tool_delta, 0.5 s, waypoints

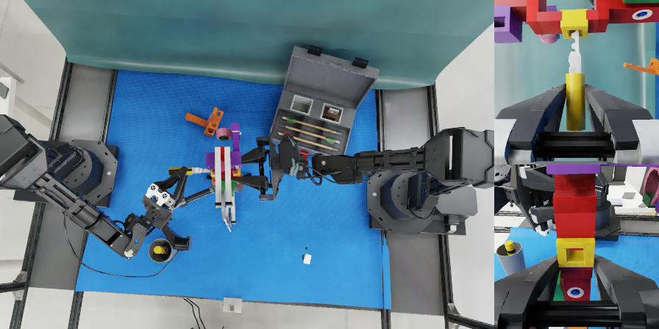R -22 819 197, -100 8 -5, -5 0 100, 30. L -137 797 188, 58 -3 81, -1 100 4, 17. Camera 1047, 1 97 25, 100 -1 0

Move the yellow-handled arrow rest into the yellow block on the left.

R500500500500500500470 L511500509500500500483
